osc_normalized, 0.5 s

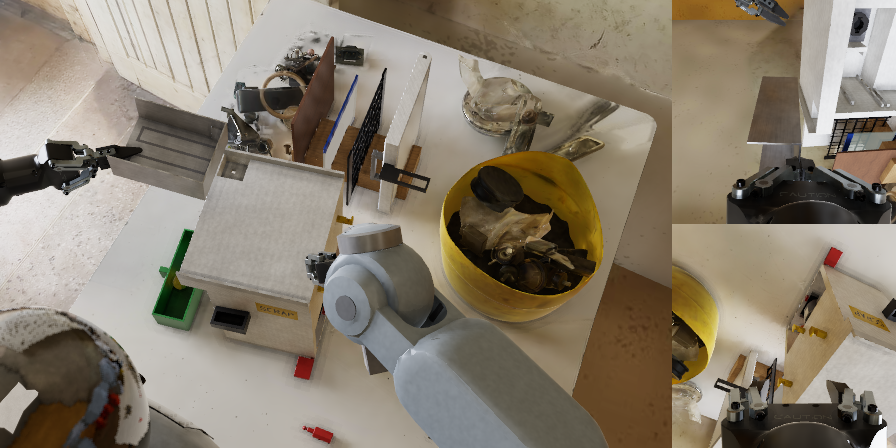R 394 -54 301, 41 33 -85, -63 77 0, 65. L 390 272 312, 72 -69 -9, -2 11 -99, 2. Camera 43 -229 1156, 40 22 -89, 47 -88 0

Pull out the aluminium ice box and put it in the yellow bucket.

[-0.096, -0.339, -0.185, -0.040, 0.071, -0.012, -0.31, 0.187, -0.316, 0.127, 0.128, 0.022, -0.035, 1.00]
